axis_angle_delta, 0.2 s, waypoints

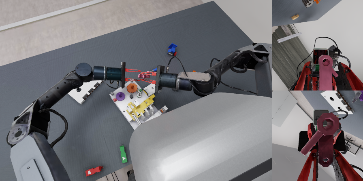R 403 -57 275, 65 66 -39, -73 40 -55, 16. L 428 -52 245, -31 -92 -25, 73 -39 56, 32. Camera 169 76 773, 34 -15 -93, -40 -91 0

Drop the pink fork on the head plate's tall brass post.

right position: 0.0 0.0 0.0; gripper: 0.0
left position: -0.5 -1.3 -0.3; rotation: -0.32 -0.01 -0.95 0.4
